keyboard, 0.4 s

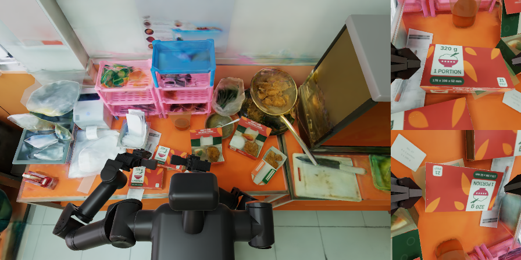R -44 1225 374, -30 88 37, 21 -31 93, 0. L -262 1223 413, 31 84 45, -19 51 -84, 0. Camera 1300, 0 91 42, 100 0 0

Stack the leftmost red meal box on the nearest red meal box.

R> a1 r2 s5 k2 j2 L> a1 r2 s4 k1
